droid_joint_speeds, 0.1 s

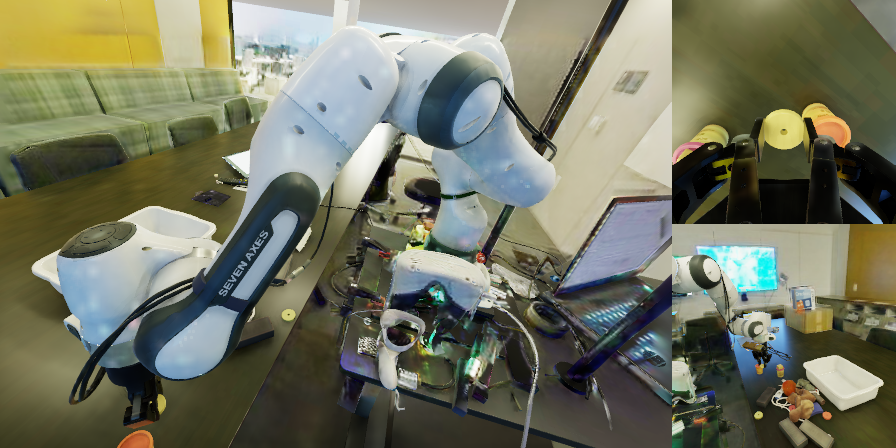R joints 53 50 -8 -94 13 145 0, 471 494 84, -1 5 -100, -62 79 4, 38. Camera 183 647 634, 16 -83 -53, -95 -28 15

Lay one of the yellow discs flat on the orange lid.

[0.08, 0.11, 0.00, 0.32, -0.03, -0.25, 0.14, 1.00]
